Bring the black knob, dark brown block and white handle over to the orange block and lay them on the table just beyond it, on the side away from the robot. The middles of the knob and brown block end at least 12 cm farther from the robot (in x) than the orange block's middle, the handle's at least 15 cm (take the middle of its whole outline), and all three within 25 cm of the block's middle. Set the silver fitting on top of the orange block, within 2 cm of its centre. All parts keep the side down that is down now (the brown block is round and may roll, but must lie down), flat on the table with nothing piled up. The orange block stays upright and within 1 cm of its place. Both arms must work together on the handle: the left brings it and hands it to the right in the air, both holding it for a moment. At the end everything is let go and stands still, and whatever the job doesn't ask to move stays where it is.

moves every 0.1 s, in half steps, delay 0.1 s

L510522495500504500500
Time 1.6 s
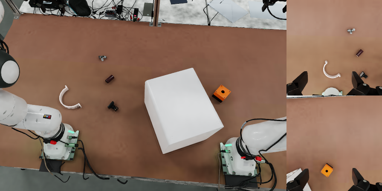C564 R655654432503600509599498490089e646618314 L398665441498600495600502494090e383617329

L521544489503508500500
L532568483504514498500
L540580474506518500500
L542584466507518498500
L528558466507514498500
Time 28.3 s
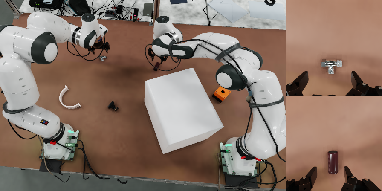C564 R530769445500600500591500460060e604663359 L431769463499599513600500509088e400634366

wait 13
R503518497 L500520503
R505538494 L500538506
R505554494 L500554508
R505568494 L499564510
R501570501 L498560511
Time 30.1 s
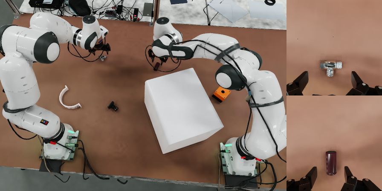C564 R531772444501600498591499460060e604664359 L431774464499599513600500509088e401636368

R500566503 L498554511
R499554504 L496540513
R497546506 L496532513
R497534506 L495520512
R498528509 L495514509
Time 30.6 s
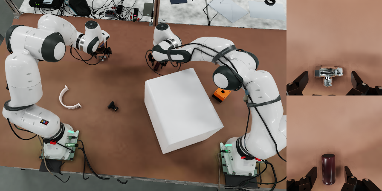C564 R532781443501600498591498460060e603667360 L432783465499599513600500509088e403641374

R498520509 L495506506
R498514509 L494502503
R496512507 L494500503
R496512507 L494498503
R496512507 L494498503
R496512507 L494498503
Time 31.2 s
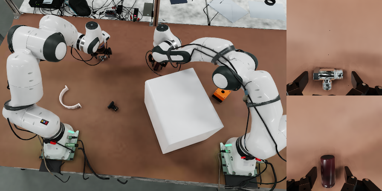C564 R532783443501600498591499460060e603668361 L432785465499599513600500509088e403642375

R497510506 L494498503
R500508503 L496500502
R500504500
hold
R500498497500502500460 L501500499503498500460
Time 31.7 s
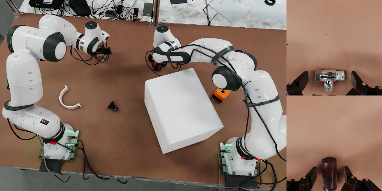C564 R531784444500600499591500460060e603669361 L431785466499599513600500510088e403642375

R500498497500502500460 L501500499501498501460
R501498499500502500460 L500500497500498500460
R501498499500502500460 L500502494500500500460
R501498499500502500469 L500502494500500500460
R501498499500500500469 L500502494500500500460
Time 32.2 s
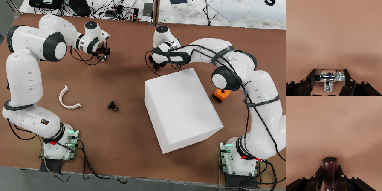C564 R531785444500600500591500459031e603669361 L431784466499599514599499510058e403642375

R501498499500500500469 L500502494500500500460
L500502494
L500500494
L500500494
L500500494
R501484499 L500486494
R501470499 L500472494
R501440499 L500444494
R500416497 L500414494
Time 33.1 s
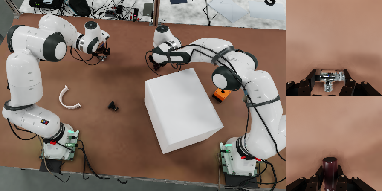C564 R531783444500600500591501459031e603668360 L431784467499599514599499510058e403642374

R503410494 L498398493
R504414490 L497394489
R504444487 L497418486
R502472486 L496446483
R501492487494500500490 L496470483
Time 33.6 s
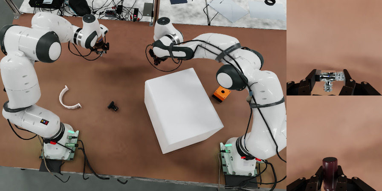C564 R531769446500600502591501459031e604661358 L431772468499599515599499511058e401637370

R500502489494500500490 L498482485
R498502490494502500490 L500484489
R495498493 L501482490
R494498495 L501480493
R491496498 L500482494
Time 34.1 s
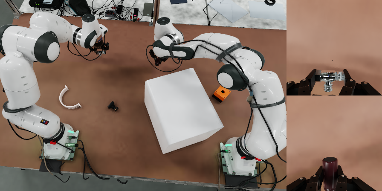C564 R532769444501600501591499459031e605661358 L431771466499599514599499511058e400635368

R490496499 L500488497
R492496500 L500494497
R493496502
R494498503 L499506499
R496500502 L500506500
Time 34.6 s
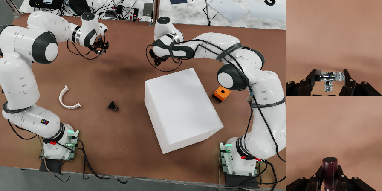C564 R532769444500600500591500458031e605661358 L431768466499599514599500511058e400634367

L500504503
R499504501 L502502504
R499504501 L502502504
R500504503 L502502504
R500504503 L502502504
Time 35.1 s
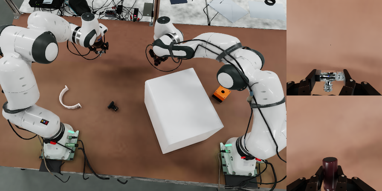C564 R532768444500600500591500458031e605661358 L431769465499599514599500510058e400634367

R500504503 L502502504
R500502503 L502502504
R500502503 L502502504
L502502504
L502502504
L502502504
L502502504
L500502503
hold
R521490498500496500490 L521502498500506500490
R542480498 L542502493500510500490
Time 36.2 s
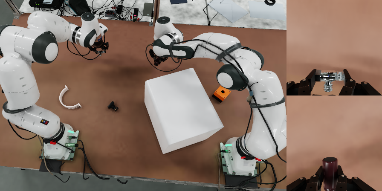C564 R532769444500600500591500458031e605661358 L431769465499599514600500510058e400634367

R571470494 L567502489500516500490
R592462489500496500490 L584500485500520500490
R605458480 L591500486500522503490
R581464474 L566502493500516503490
R582470470501496501490 L562502495500516503490
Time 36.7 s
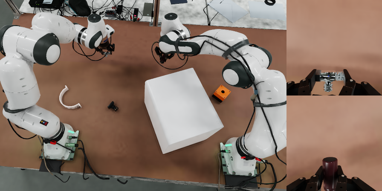C564 R543765447500600499592499460031e610656358 L444768462502599514600498500058e403635366

R585478467 L562502495499518504490
R595482468501494501490 L570500491499520504490
R581484471 L556500495500516506490
R588486472 L561500493500518506490
R591486472503496500490 L563500490499520507490
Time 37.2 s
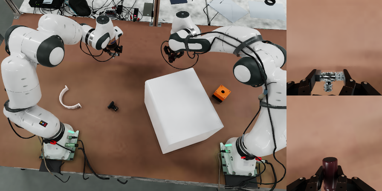C564 R557762446500600498593500463031e617647355 L457768460505599514599497490058e406636366

R599488472 L572500490499522507490
R581490471 L555500493500518508490
R585492472503498500490 L558500496500518508490
R589494474503496500490 L562500495500520508490
R601496473 L572500493502522507490
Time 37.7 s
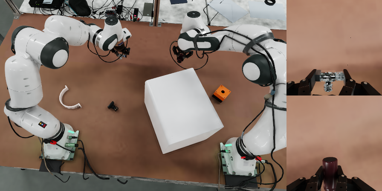C564 R571761445500600498594499465031e623642352 L470768457506599513598497479058e410638367

R582496475 L555500496502518507490
R588496475504498501490 L558502496502518507490
R591498475 L561502496500520508490
R602500475504496501490 L569500496500522508490
R585498475 L555500499502518507490
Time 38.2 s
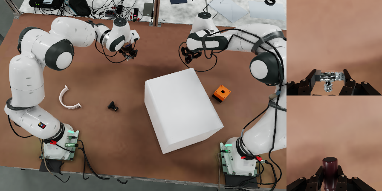C564 R585763444499600498595500468031e629638350 L483768454508599512595496468058e414641367

R589498474504498498490 L558500499503518508490
R591498475504498498490 L558502499503518508490
R599500475504496498490 L566500496503520508490
R578496474 L550500499502516507490
R582496475 L554502501502516507490
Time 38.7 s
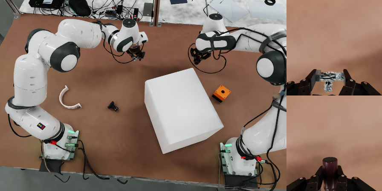C564 R601764443500600498595499470031e633636349 L496767451509599512590497457058e419644368

R587496474504498501490 L557502500503518508490
R588498475 L558502502503518508490
R598500473504496498490 L569504499503520508490
R604504473 L573506497503522508490
R587502474 L562508500505518507490
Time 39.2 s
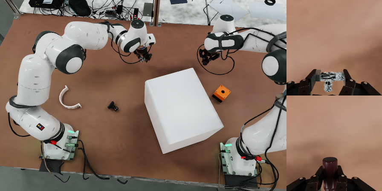C564 R615766443500600498596500472031e638634347 L508767448510599510585497448058e423649369

R587506474506498500490 L564512502505518507490
R589508474504496501490 L565516503505518507490
R571504473 L548512506503516506490
R573510474 L550518508503516506490
R573514474504498498490 L551522506505516507490
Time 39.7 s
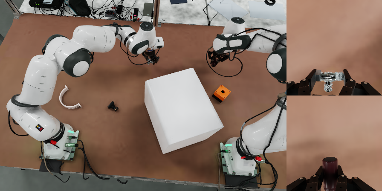C564 R630769442499600498597500475031e642634347 L521769445512599510579497439058e429655370

R571524476 L548532506505516507490
R570534477 L550538505505516507490
R549528480 L534530507505512507490
R538534483503498500490 L523534510505508507490
R528538485 L513532515505506507490
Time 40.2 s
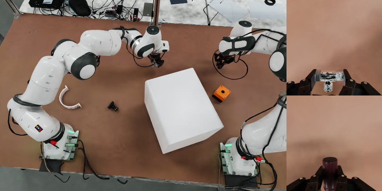C564 R641773440500600498597500476031e645634348 L529775443512599509573497432058e433663372

R521532486 L506524514505504507490
R518534487 L502522515505502507490
R514530488 L501520514505502507490
R512528490 L499518513505502507490
R512520490 L499514513505502507490
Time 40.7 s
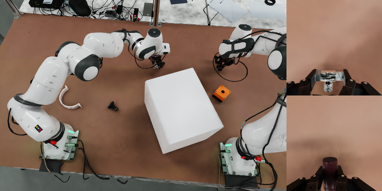C564 R643779440499600498597500477031e646637351 L531780443512599508573497431058e435667373

R512518490 L499514513506502505490
R512518490 L499514513506502505490
R511518491 L499512513506502505490
R511518491 L501512514506502505490
R511516491 L501512514507502504490
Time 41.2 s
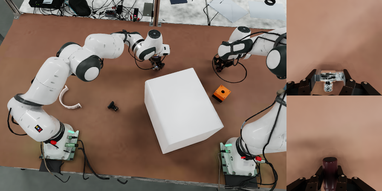C564 R643782440499600498597501477031e647638352 L531783443511599507572497431058e436669373

R511512491 L501508514507502504490
R512506492 L501506514507502504490
R512502492 L501502514507502504490
R512500492 L502500515507502504490
R512500492 L502500515507500504490
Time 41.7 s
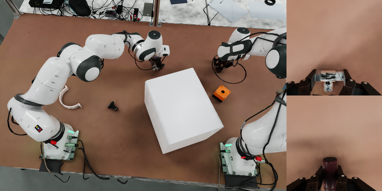C564 R643784440499600498597501477031e647639353 L531785443511599507572497431058e436670373

R509502490 L502500515507500504490
R505500488503500497523 L502500513504500504524
R500498489501500499523 L502500507503498503524
R498498490501500499523 L500502503501496501524
R497496492500500500516 L496500499499496501519
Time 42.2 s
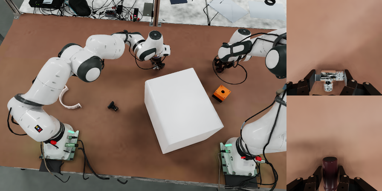C564 R645784439500600500597500477044e646639353 L531784445511599510571500430069e436671374

R498492496 L494500497499498501506
R499490499 L494500497
R500492500 L497500497
R500496500
hold
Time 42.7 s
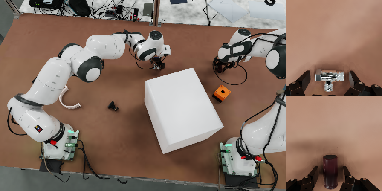C564 R645784439500600500597500477054e646638352 L531784445510599510572500431081e437671374

hold
hold
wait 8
R500480503 L494476497
R500460503 L491450495
R490424505 L471414484499506501500
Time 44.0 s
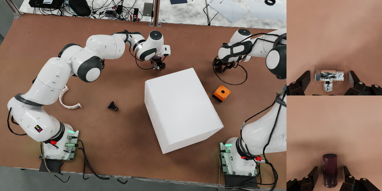C564 R644783438500600500597500477054e646637351 L531784445510599510572500430081e436670373

R482392505500502500500 L451386474497512503500
R455400505500506500500 L422400461495522506500
R431420504499510501500 L399424453495530509500
R414450505497512500500 L386454447492534509500
R428476504497510500500 L405478453493528507500
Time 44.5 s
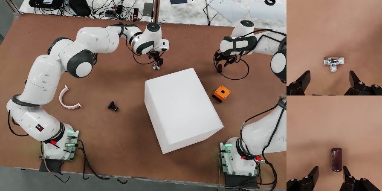C564 R639769439499600499597500475054e644632345 L525768443509599508566500425081e430658371

R428490510497512500500 L407490453493528507500
R428496513497514500500 L407494453495530506500
R421496515497516500500 L403494452495534506500
R433498517497512500500 L419490461497528503500
R429504519497512500507 L415490462497528503495
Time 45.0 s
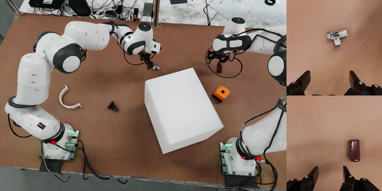C564 R626765438499600497595500469054e640631344 L509767436503600503552500415081e421647369

R424508520497514500507 L411490461497530503495
R417510522496516502507 L403492457497534503495
R430510520497512500500 L421492465499528501500
R429510521497512500507 L416492464500528503495
R426510521497514500506 L412492463500530503495
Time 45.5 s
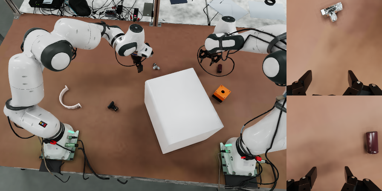C564 R612765439498600495593500464061e636633346 L495767430500600500537500407076e414640366

R416510520496516502506 L402494459499534504495
R430510520496514502500 L418492468500526503500
R426510521497512500506 L414492467502526504500
R423512522497514500507 L412490465502530504500
R415512522496516502506 L405492459502534504500
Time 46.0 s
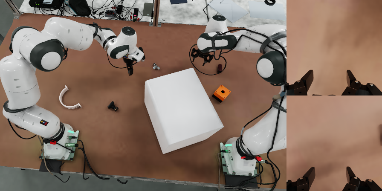C564 R600766440497600493591500458070e633636348 L481768424495600498522499402071e409634362

R429510521497512500500 L421492465501528501500
R426512521497512500506 L419490458503528503491
R423512522497514500506 L419490450503530503491
R415512522496516502506 L413492441503532506491
R429510521497514500500 L427490452503526503500
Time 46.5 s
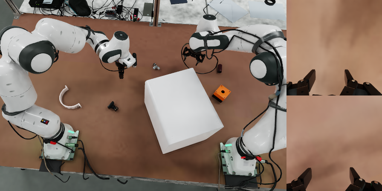C564 R586766441495600492588500453080e628639351 L468768417490600498505499400062e404629356

R426512521497514500506 L435490443504526504496
R423512522497514500506 L442490433504530504500
R413512521496516502506 L443490420504534504500
R429510521496514502500 L452490434503526503500
R426512521496514502500 L463488431506526503500
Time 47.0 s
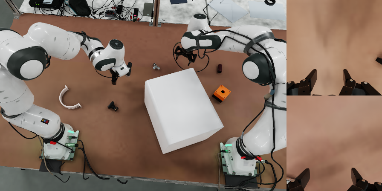C564 R573767441494599490585500447086e623643354 L459769405485599500488498401058e401624348

R422512523497514500500 L473488426506530503500
R413512523497516500500 L482490413507534504500
R427512520499514501500 L487490428506528503500
R424514520499514501500 L497488427506528503500
R423514522497514503500 L505488426507530504500
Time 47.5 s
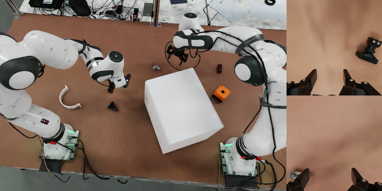C564 R559767442492599489582500442086e618649356 L456769391481598503472498404058e400621339

R415512522496516502500 L514490420507532504500
R429512521497514500500 L510490436506526503500
R427514523497514500500 L510490436506524503500
R430514523499514501500 L509490443507522504500
R436514522499514501500 L509490443507522504500
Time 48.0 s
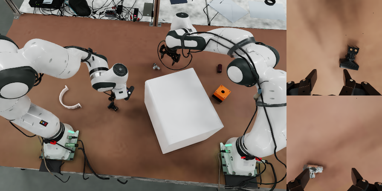C564 R547768443490599488578500438086e613654358 L461769377479597508456498410058e400620333

R441512522499512501500 L508490447507520504500
R450512519497512500500 L504488457507516504500
R458512519497510500500 L500488467507512501500
R464510518500510500500 L496488478507508501500
R470510518500510500500 L494490483507506501500
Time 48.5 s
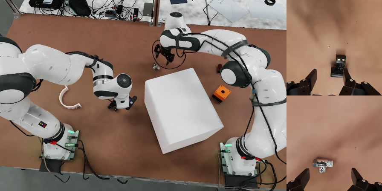C564 R538768444489599487576500435086e609660360 L465769367478597512445498417058e401619330

R474510517500510500500 L492490485507504501500
R475510515500508500500 L494490483506504500500
R477510514500508500500 L494490483506504500500
R477510514499508499500 L495490485506504500500
R481510512499508499500 L493490490506502500500
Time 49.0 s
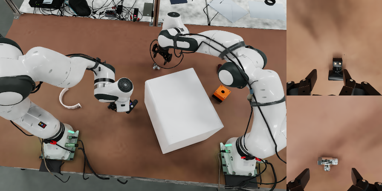C564 R534769445488598487575500434086e608662361 L466769364478597514441498419058e402619329

R485510513499508499500 L490488496
R491510513500508500500 L487490502
R493510513500506500500 L486490503
R495508512500506500500 L486490503
R495508512500506500500 L486490503
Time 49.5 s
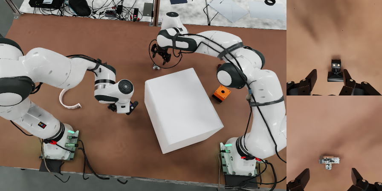C564 R533769445488598486574500433086e607664361 L466769363478596515440498420058e402619328

R495508512 L489490503
R498506509 L493490502
R497504506 L496494502
hold
hold
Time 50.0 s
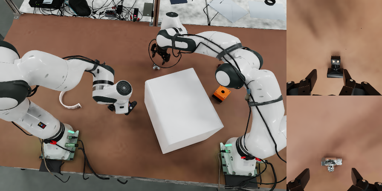C564 R532770446488598487572500431086e606666362 L465767363478596518440501420058e400619325

R501496499 L503504497
R504498498 L504506496
R504498498 L505506494
R506498500 L505506494
R506500500 L505506494
R504500498 L505506494
R504500498 L505506494
R504500498 L504506496
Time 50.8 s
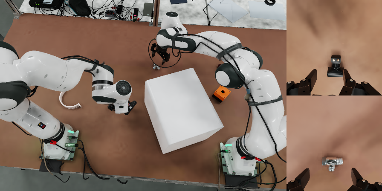C564 R532770447487598487572500431086e606667362 L464767363478596518440501420058e400619324

R504500498 L504506496
R504500498 L503506497
R504500498 L501504499
R504500498
R504500498
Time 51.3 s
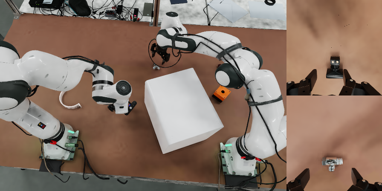C564 R532770447487598487572500431086e607667362 L464768363478596517441501419058e400619325

R503500497 L503498503
L503498503
L503498503
L503498503
hold
hold
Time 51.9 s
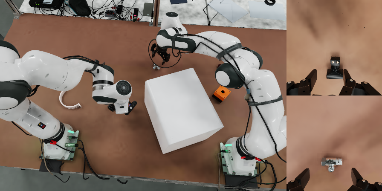C564 R532770446488598487573500431086e606667362 L465768363479596517441501419058e400619325

hold
hold
hold
hold
hold
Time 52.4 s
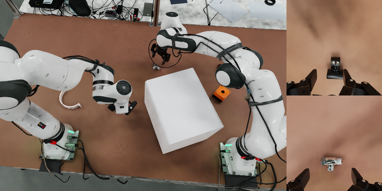C564 R532770446488598486573499431086e607666362 L465768363479596516441501419058e400619326

hold
R499520499501502499500 L487514499
R496538496501504499500 L476530497
R493552493503506500500 L470546500
R488562495503508500500 L471558505
R486562495501506501500 L476560508
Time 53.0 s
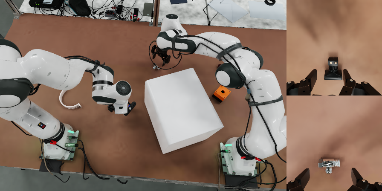C564 R533773445488598487572499430086e607666362 L463771362478596516440499420058e401619328

R483560498 L482558508
R483552501 L487550505
R482544505 L490542505
R483534506 L496530504
R483528506 L500522506
